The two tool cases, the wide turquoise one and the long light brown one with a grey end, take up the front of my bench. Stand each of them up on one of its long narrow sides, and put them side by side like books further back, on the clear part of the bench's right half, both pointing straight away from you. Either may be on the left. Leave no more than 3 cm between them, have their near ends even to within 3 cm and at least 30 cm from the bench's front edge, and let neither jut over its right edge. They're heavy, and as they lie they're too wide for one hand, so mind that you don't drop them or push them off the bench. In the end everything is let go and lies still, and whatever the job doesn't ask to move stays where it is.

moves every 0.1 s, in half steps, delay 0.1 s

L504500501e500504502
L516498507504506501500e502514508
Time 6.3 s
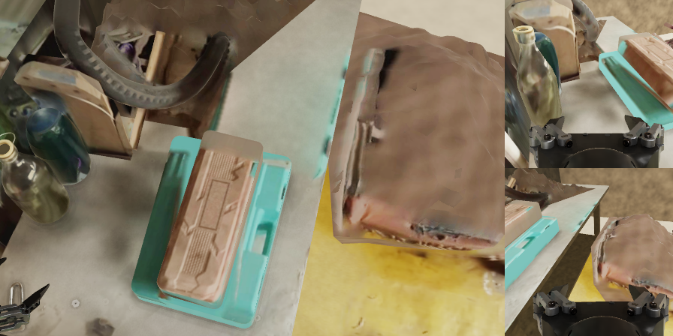C563 R564718277494558581600503505090e530677134 L408716312539557572588502452090e373672167

L534492517509514502500e504530518
L550490524511520504500e506546529
L566488529515524505500e508556539
L579486532518528506500e511562549
L587486532519534510500e513570561
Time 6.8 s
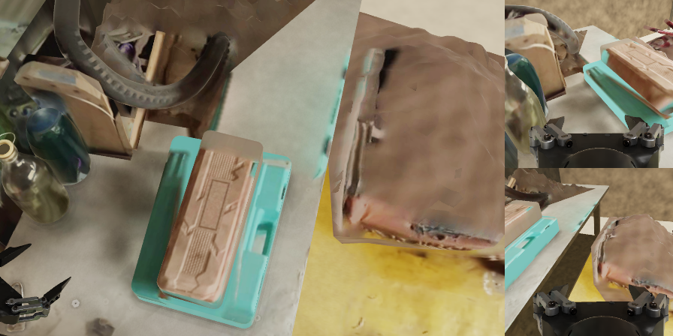C563 R564718277494558581600503505090e530677134 L419714317548552571578511439090e374681174

L593484533521538514500e515574570
L595486533522538516500e517572580
L595490531521540520500e519570590
L589490532520540526500e519566598
L579490534521538530500e521560604
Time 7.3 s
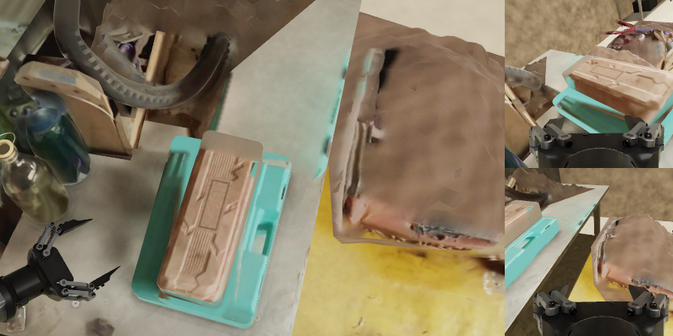C563 R564718277494558581600503505090e530677134 L442712324562551560549535420090e378698193

L569492534521536532500e523550606
L557494537520532535500e523542606
L543494540518528537500e523532606
L531490540516524537500e522524602
L519488541516518535500e520516594
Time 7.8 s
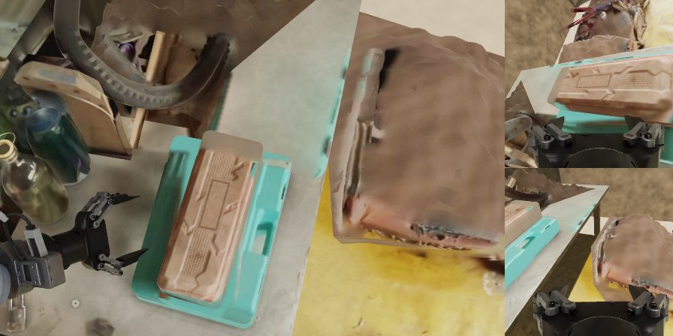C563 R564718277494558581600503505090e530677134 L455712333559562551509558419090e384709219

L509486541515514533500e518510584
L502486536511510530500e516504572
L499484531509506523500e513500561
L499486523508504517500e507498543
L499494513504502511500e504498526
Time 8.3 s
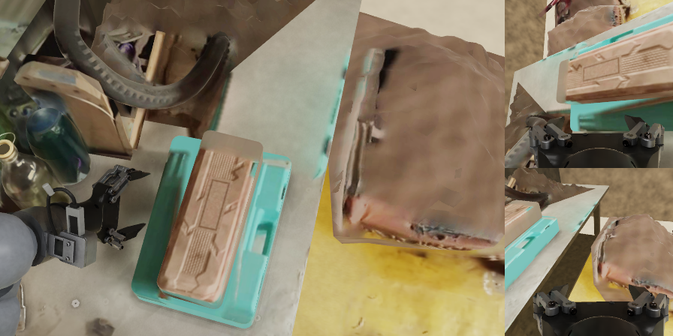C563 R564718277494558581600503505090e530677134 L455709341546571554485565426090e388711237

L501498506e503500512
hold
hold
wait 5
R485504516499500515500 L505520505500500500491
R472510531500502529500 L510542510500502500491
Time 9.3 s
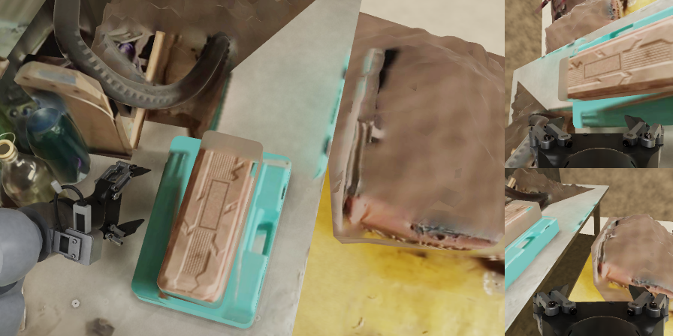C563 R563719278492558581600507505090e531678135 L456709344543571555482567428088e387711239

R466510540501502534500e546522523 L514558509498502498484e465488489
R466512540502502536500e552512522 L514558509498500498489e458484495
R467518536499500533500 L510560508497500503489
R467518538499502533500 L514558507497500503494
R468512540499502535500e552508523 L515556511
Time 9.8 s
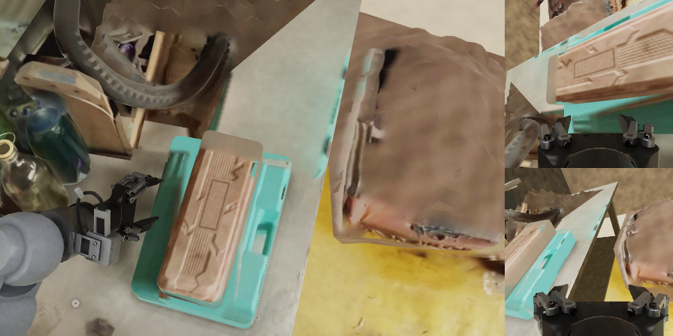C563 R555721287477553582594535503090e539684141 L459721346544572554482566427070e384710237

R467514538499500535500e558500522 L516556509e492498493
R469518535499500533500 L519552504e495498495
R467518538499502535500 L523548501
R467516538499502535500e529516531 L522530499
R467516538499502535500e531514530 L520512496
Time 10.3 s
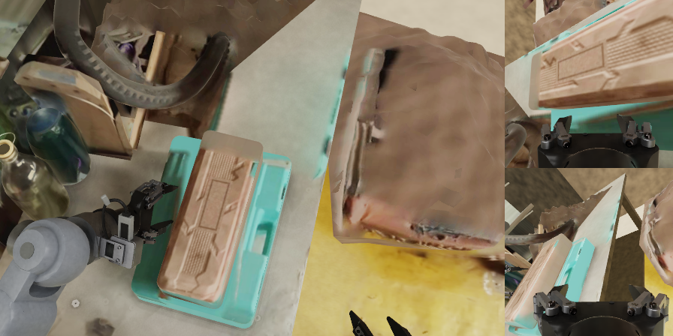C563 R546723297463542583577563502090e548688148 L464733348543572554481566427068e385710236

R467516538499502533500 L520500496
R467516538499502533500 L525498494
R467514538499502535500e522518534 L535498490
R467516538499502535500e532510534 L546496488
R467520536499500533500 L563496480499504496500
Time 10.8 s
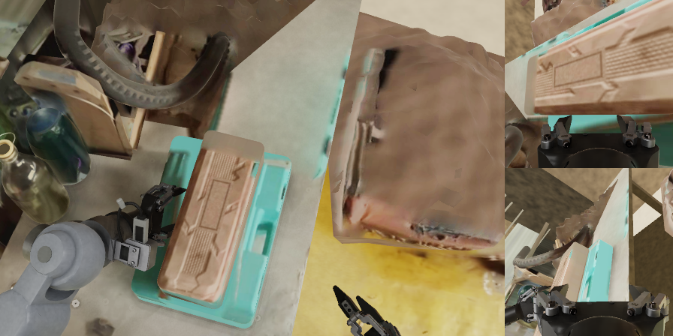C563 R537726307453528584554584501090e552693157 L468735348541573555482565427068e388711237

R465518538499500535500 L571498477499506496500
R465516538499502535500e515520540 L573498476499504496500e516504519
R467516538499502535500e525512538 L571496478e513502522
R478514519498500519500 L550496483
R481512518499500516500 L544496484
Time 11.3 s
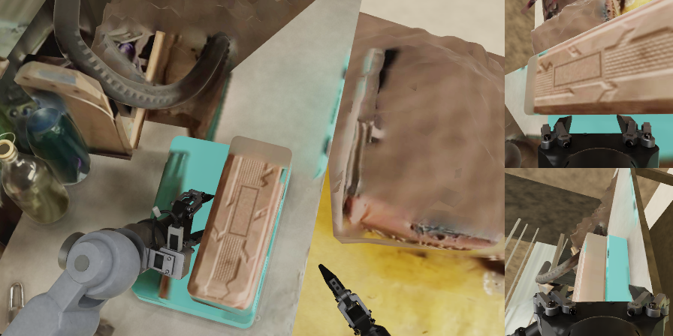C563 R529729316448514584527596501090e555698166 L481735345543572554482565427068e393712240

R481506525500500520500e522504528 L544498484
R478510523498500521500e533498528 L550496483e511502514
R486510511498500511500 L536496486e501498514
R488508509500500510500 L524498489
R491504514501500512500e529494520 L518498490
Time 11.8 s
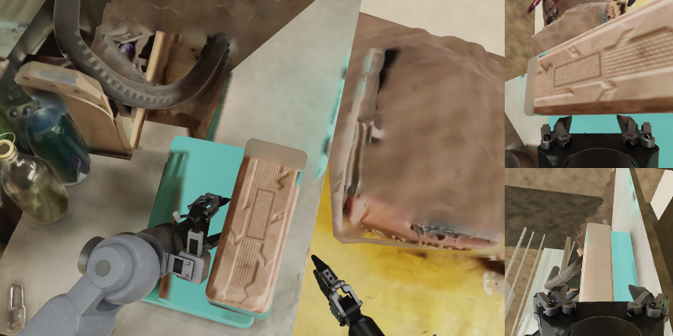C563 R526730320447506584513599500090e559699171 L488735343543572554482566427068e395713242

R488506513499500513500e542486522 L520498489
R490508508500500508500 L522498489
R487506507500500508500 L522498489
R491504508500500508500e522494518 L520498489
R491504508500500508500e531488520 L520498489
